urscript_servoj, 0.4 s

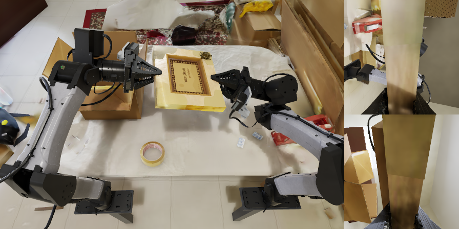R joints 16 75 44 64 -66 -56, 260 -75 378, 9 97 22, 3 -22 97, 18. L joints -14 77 91 -50 67 -58, 252 88 415, 8 -97 -23, 4 -23 97, 20. Camera -162 49 844, 55 0 -84, -2 -100 -1
servoj([0.2843, 1.3132, 0.7644, 1.1255, -1.1450, -0.9812]) # right
rq_move(206) # right
servoj([-0.2448, 1.3434, 1.5964, -0.8656, 1.1671, -1.0171]) # left
rq_move(201) # left

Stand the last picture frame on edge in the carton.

servoj([0.2570, 1.3126, 0.7453, 1.1995, -1.1796, -0.9239]) # right
rq_move(147) # right
servoj([-0.2433, 1.3394, 1.5843, -0.8585, 1.1798, -1.0172]) # left
rq_move(255) # left
